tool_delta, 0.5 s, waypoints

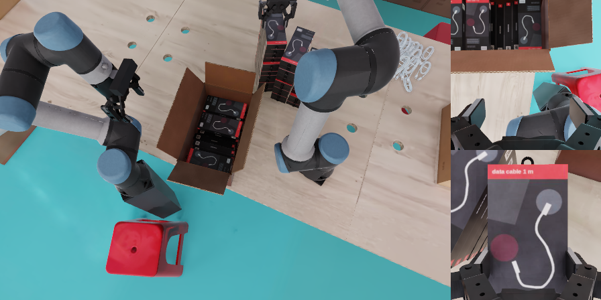R 186 799 811, 1 97 -24, -100 0 -4, 68. L -272 686 391, 25 97 -6, -27 1 -96, 85. Camera 1122, -1 94 35, 100 1 0

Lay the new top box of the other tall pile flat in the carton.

R507500482500500500487 L500500500500500500501
